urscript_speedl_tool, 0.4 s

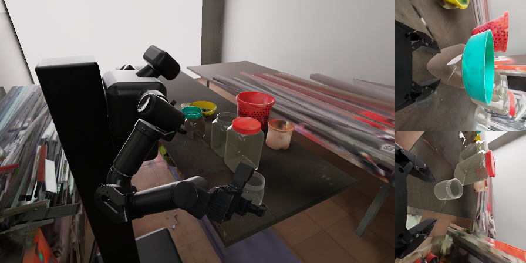R 208 623 583, 54 58 61, 74 1 -67, 103. L -52 737 1303, 83 50 -25, -29 0 -96, 81. Camera 762, 1 50 87, 100 -1 0

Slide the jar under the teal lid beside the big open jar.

speedl(in_tool([0.000, 0.000, 0.000, 0.00, 0.00, 0.00]), a=5) # right
rq_move(0) # right
speedl(in_tool([0.010, 0.001, 0.013, 0.01, 0.00, 0.00]), a=5) # left
rq_move(57) # left
